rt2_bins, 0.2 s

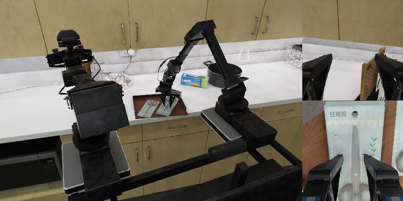R 404 -191 28, -2 8 -100, 70 71 4, 31. L 294 312 466, 100 7 5, 7 -100 0, 65. Camera -591 313 747, 79 -32 -53, -37 -93 0

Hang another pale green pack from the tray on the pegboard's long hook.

0 128 128 127 129 127 128 153 128 128 128 128 128 128 0
